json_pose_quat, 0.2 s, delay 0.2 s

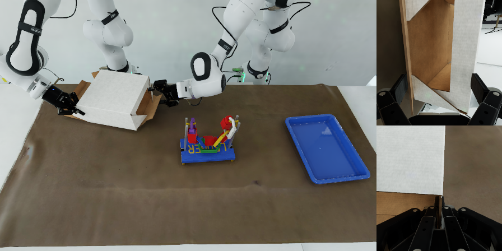R 397 -497 72, 17 72 -67, 98 -20 4, 4. L 321 -178 98, -18 -89 -42, -9 -41 91, 87. Camera 1041 -46 876, -58 3 -82, 2 100 2
{"right": {"position": [0.397, -0.497, 0.072], "rotation": [0.241, -0.702, -0.586, -0.324], "gripper": 0.004}, "left": {"position": [0.321, -0.178, 0.098], "rotation": [0.535, 0.839, -0.088, -0.050], "gripper": 0.087}}

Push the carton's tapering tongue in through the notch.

{"right": {"position": [0.395, -0.494, 0.072], "rotation": [0.233, -0.706, -0.583, -0.328], "gripper": 0.000}, "left": {"position": [0.354, -0.179, 0.106], "rotation": [0.523, 0.845, -0.098, -0.062], "gripper": 0.088}}
